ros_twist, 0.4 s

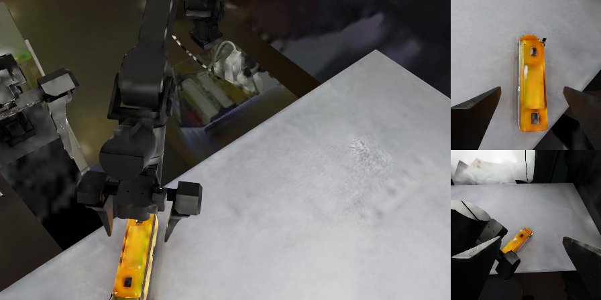R 354 -249 284, 75 -1 -66, -1 -100 0, 86. L 404 -169 84, 32 -42 -85, -64 -76 13, 86. Camera 718 -232 709, -47 35 -81, 60 80 0

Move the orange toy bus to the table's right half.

right_twist: {linear: {x: 0.000, y: 0.000, z: 0.000}, angular: {x: 0.00, y: 0.00, z: 0.00}}
right_gripper: {position: 0.086}
left_twist: {linear: {x: -0.007, y: 0.008, z: 0.027}, angular: {x: 0.00, y: 0.00, z: 0.00}}
left_gripper: {position: 0.086}
